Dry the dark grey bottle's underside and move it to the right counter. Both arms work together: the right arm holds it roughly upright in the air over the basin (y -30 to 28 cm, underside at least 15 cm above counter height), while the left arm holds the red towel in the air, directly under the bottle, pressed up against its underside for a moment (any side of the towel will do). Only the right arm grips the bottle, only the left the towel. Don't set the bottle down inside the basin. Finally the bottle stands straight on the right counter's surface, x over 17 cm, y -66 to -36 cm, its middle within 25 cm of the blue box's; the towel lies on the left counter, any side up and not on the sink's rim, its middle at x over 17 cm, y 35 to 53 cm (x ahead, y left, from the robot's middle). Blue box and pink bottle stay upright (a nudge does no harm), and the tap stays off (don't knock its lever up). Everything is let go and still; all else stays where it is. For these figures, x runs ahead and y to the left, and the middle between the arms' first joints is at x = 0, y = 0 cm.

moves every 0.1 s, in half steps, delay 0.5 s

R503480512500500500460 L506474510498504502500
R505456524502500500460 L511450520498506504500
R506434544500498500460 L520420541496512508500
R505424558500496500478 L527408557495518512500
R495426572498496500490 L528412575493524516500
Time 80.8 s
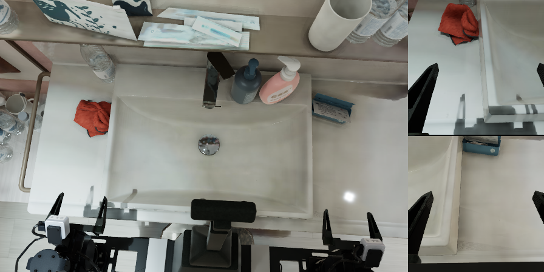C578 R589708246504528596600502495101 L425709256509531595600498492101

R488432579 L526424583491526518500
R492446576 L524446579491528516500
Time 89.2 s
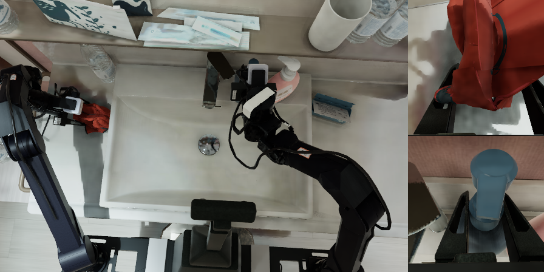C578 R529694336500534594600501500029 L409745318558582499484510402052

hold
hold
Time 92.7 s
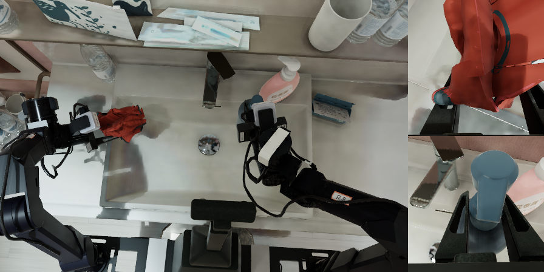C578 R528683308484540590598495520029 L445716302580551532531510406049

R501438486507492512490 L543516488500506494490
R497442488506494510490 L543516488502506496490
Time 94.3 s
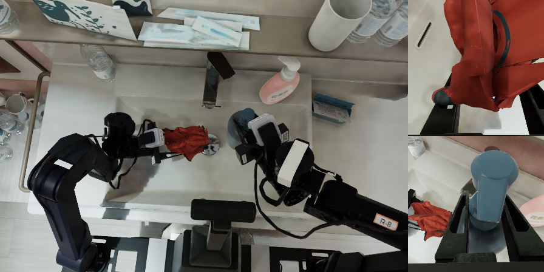C578 R517665295455539580587497550029 L489727292593533514515501401049

R482474497504496508490 L530500503502504494490
R484470499504496510490 L524498505
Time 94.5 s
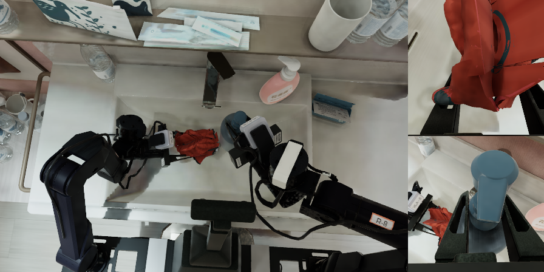C578 R513665294452539579585497553029 L494729290594531511512499401049

R488470501504496510490 L518498505
R492472500504498508490 L516496505502500498490
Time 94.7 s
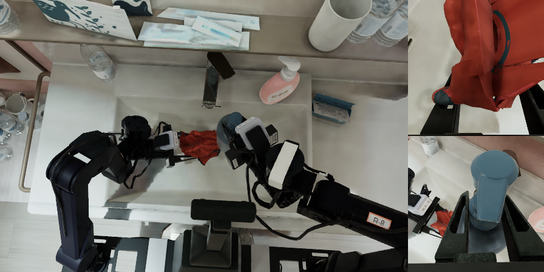C578 R511664293450539578584498555029 L498728290595529511511500401049

R492472498504498508490 L516496507502500496490
R492472498504498508490 L516496507
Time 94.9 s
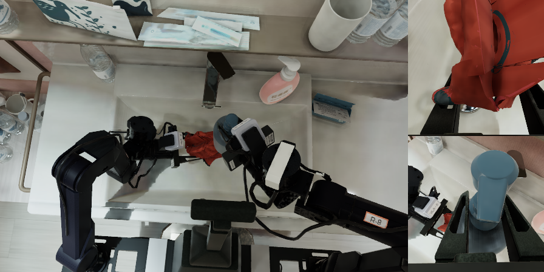C578 R510665293449539577583497556029 L501728290596527509510499400049

R492472498504498510490 L516498505502500498490
R494472500504498510490 L510496506
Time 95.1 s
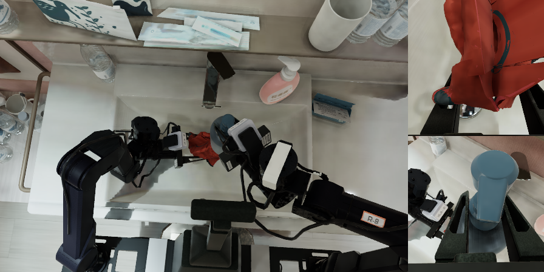C578 R508664293448539576582498558029 L503729289596527508509499400049

R498472502504500510490 L504496508
R500470504504502510490 L500498508
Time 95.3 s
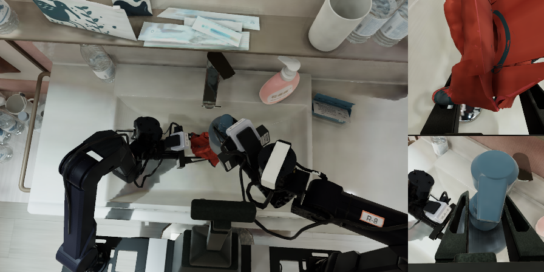C578 R507664292447539575581498558029 L504728290596526508509499400049

R500470504504502510490 L500498506
R502470504504502510490 L500498506
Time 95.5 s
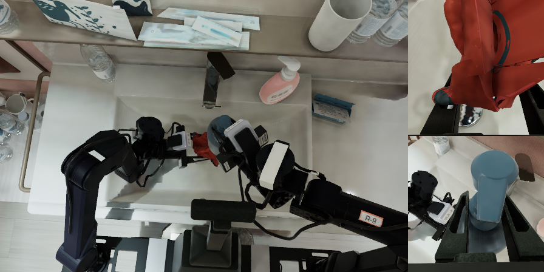C578 R507665292447539575581497559029 L506729289596526507508498400049

R502470502504502510490 L500496506
R502474502504502508490 L500498506
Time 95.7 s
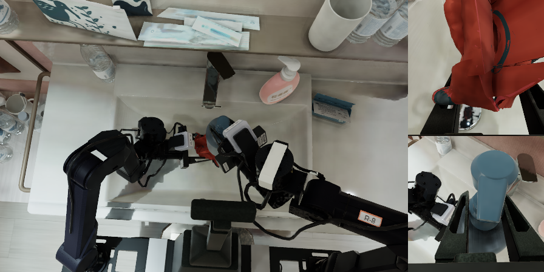C578 R506665292446540574580498560029 L506729289596526507508498400049

R502482500 L500498504
R502490500
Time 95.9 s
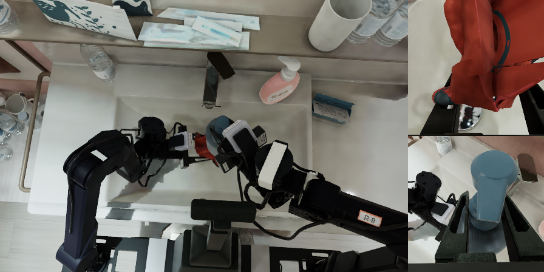C578 R506665292446539574580498560029 L506729289596525507508498400049

R502496500
hold
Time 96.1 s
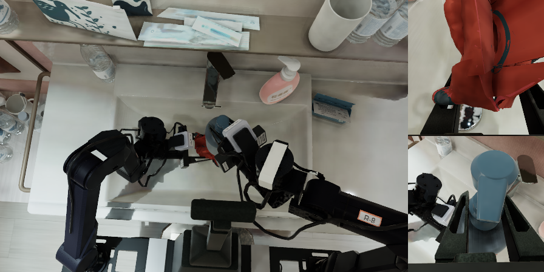C578 R506663292445538575580499560029 L506729290596525508508498400049

hold
hold
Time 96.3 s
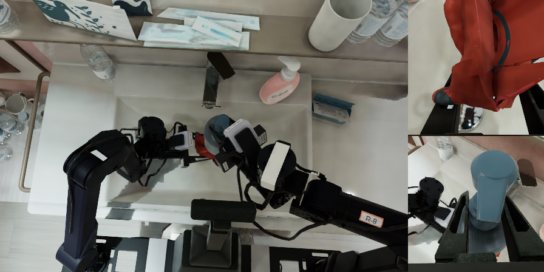C578 R506662292445536575580500559029 L506728290596525508508499400049

hold
hold
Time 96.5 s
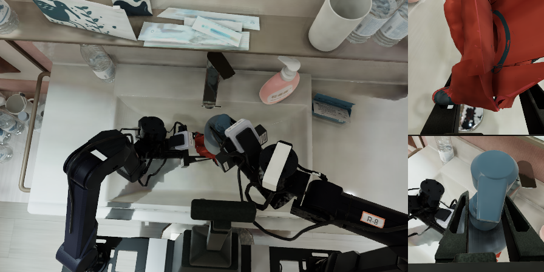C578 R506661292445536575580500559029 L506728290596525508508499400049

L500486500
L498470500
L500454502
L500448502
L502456498
L502462498
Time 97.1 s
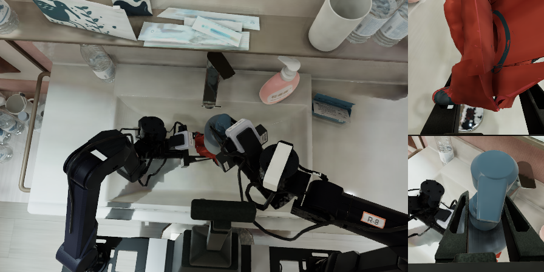C578 R506661292445536575580500559029 L506728290596526508508498400049

L502478498
R498506500 L504484498
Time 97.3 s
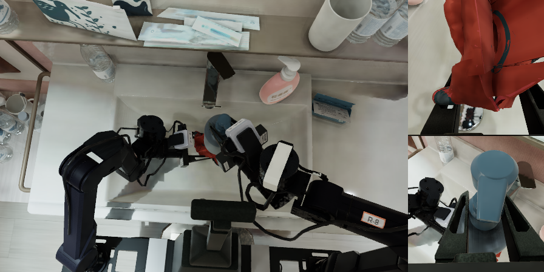C578 R506661292445536575580500559029 L506724290596526508509498400049

R498510500 L504488498
R498510500 L504488498
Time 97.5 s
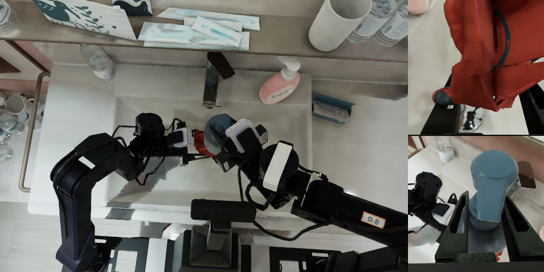C578 R506661292445535575581500559029 L506720291596526509509499400049

R498508500 L504488498
R498508500 L504488498
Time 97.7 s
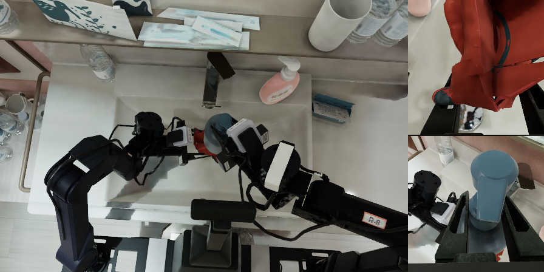C578 R506660292444534576581501559029 L506719291596527509510498400049

R498508500 L504490498
R498506498 L504490498
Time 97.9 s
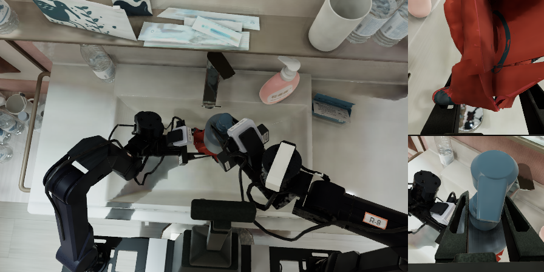C578 R506660292444534576581501559029 L506719290596527508509498400049

R498504498 L502492500
R500504500 L502492500
R500504498 L502494500
L502494500
L502494500
L502496500
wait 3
R500500500 L496520500
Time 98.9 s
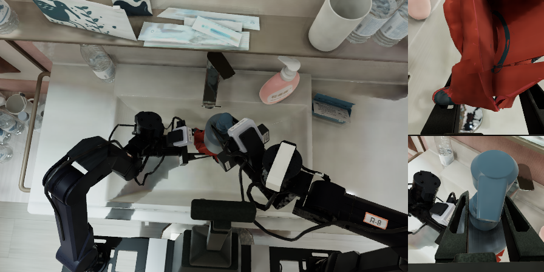C578 R507659292444534576581501559029 L506718290596526509509498400049

L490542500
R530500501500504500490 L458542504496496506490
